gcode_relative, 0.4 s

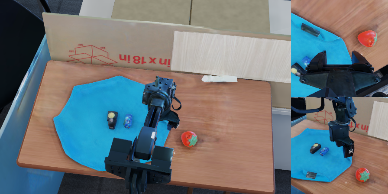R 283 -29 72, 0 -1 -100, -61 -80 1, 49. Camera -196 -40 965, 52 6 -85, 12 -99 0

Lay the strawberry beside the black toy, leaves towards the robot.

G91 G1 X-13.5 Y-43.5 Z-0.4 A0.1 B0.0 C-13.7 S49.7
